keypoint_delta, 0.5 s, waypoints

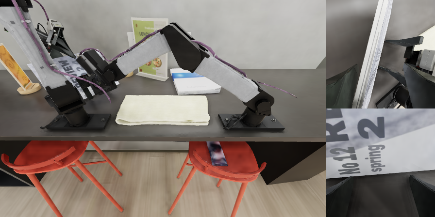R -322 324 521, -64 49 59, 68 0 74, 87. L -430 182 581, 65 64 41, 76 -59 -29, 69. Camera 343, 0 64 77, 100 0 0

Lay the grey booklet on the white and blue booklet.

R502494500499498502509499505 L518494456493505505498470537
